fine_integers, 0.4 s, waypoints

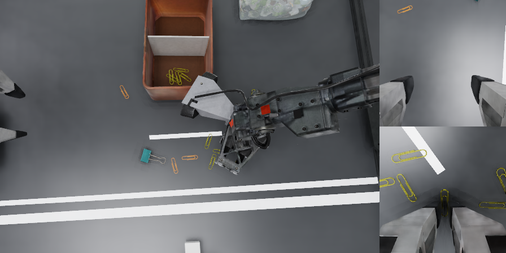R -11 -106 12, 0 1 -100, 84 -54 0, 5. L 18 257 184, 3 -51 -86, -100 -8 1, 56. Camera -130 6 714, 21 -2 -98, -6 -100 1
-1132,-10569,1229,-27501,-14992,-107,548,1849,25669,18359,20031,-18451,5350,5625

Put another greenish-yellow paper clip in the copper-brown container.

1733,-10994,6561,-27201,-15895,-36,0,1850,25686,18362,20028,-18458,5339,5740
